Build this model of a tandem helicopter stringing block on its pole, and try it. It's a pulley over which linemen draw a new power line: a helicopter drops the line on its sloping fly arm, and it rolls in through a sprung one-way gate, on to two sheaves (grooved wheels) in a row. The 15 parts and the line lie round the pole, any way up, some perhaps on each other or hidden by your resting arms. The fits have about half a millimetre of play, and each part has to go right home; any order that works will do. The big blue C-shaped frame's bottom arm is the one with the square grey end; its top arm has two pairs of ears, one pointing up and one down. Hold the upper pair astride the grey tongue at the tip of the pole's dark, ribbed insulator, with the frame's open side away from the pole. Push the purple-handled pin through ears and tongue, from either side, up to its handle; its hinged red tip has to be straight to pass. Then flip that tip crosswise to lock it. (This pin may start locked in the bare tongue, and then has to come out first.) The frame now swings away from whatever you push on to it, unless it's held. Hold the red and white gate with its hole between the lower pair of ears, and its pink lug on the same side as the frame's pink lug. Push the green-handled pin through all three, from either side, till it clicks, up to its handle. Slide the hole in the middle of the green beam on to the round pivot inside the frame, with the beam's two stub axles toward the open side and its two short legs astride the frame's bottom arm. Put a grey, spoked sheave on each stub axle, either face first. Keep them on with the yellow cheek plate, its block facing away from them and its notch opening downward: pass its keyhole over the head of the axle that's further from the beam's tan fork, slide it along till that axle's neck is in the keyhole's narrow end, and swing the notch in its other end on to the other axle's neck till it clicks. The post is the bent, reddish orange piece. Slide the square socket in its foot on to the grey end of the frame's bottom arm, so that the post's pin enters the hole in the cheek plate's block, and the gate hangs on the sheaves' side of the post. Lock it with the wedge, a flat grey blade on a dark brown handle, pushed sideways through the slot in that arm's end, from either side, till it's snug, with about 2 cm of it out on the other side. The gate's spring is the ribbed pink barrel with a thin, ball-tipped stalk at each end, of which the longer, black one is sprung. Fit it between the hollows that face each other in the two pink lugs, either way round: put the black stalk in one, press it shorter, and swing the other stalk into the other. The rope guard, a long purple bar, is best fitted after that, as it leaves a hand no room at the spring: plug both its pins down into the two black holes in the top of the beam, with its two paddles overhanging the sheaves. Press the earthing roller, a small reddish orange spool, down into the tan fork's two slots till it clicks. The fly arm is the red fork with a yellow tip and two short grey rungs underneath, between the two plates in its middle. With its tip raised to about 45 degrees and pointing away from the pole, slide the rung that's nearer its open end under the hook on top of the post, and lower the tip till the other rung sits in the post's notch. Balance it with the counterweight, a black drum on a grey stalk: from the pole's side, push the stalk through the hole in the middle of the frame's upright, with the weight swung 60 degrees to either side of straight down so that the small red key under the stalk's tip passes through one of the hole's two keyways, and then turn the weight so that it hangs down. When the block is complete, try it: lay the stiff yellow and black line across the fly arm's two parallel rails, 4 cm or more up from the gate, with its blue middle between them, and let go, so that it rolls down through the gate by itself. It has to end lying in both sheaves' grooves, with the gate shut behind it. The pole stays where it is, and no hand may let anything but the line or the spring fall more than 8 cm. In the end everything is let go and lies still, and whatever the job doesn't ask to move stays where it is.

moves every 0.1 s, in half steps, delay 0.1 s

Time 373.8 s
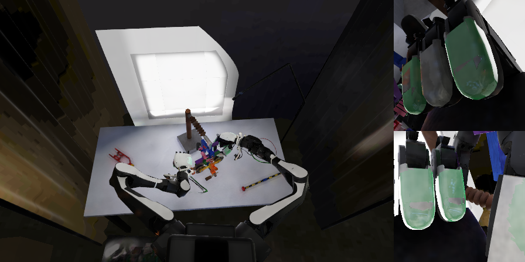C556 R529789411415520452548497413017 L483792390524592532485471594049

R501510502
R499504498
R499504498
hold
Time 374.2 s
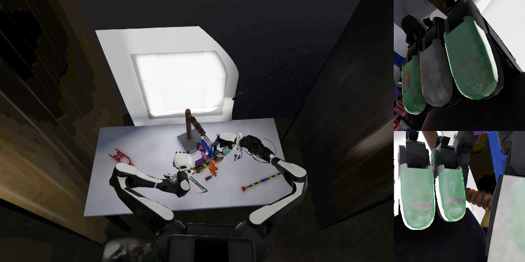C556 R529790411415519452548496413017 L483792390524592532485471594049

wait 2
R500500500499500498519 L478508520494500507506
R500498500500500500519 L458518539488500514506
R501496502502500499515 L441518555485496517506
R501496502500502500509 L454506545494494511505
R501496502500502500507 L454506541492496508507
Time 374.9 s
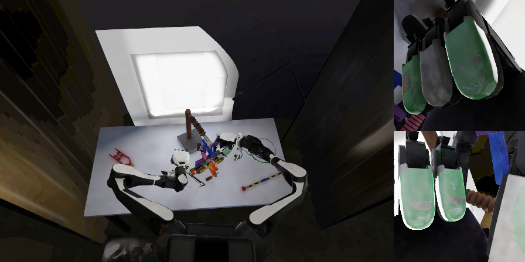C556 R529790411415520452549496413024 L477796395517596523489479597051

R501494502500500500505 L445512540486500513507
R501494502500500500505 L437514546484500513506
R503496503500502500505 L427510548487498510508
R501496502 L425512544484500509508
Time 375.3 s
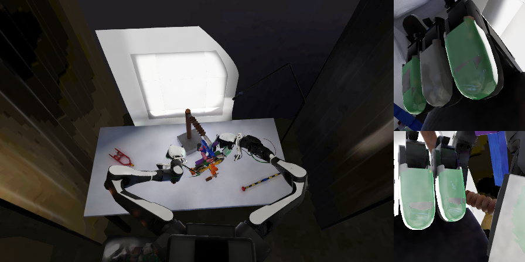C556 R529790410415520451549495413026 L468799401509599512492488599053

R503496501 L425512543484502509507
R509482505 L424508541485504506509
R515468511 L422508537484506504508
R518456516 L420508536486506504507
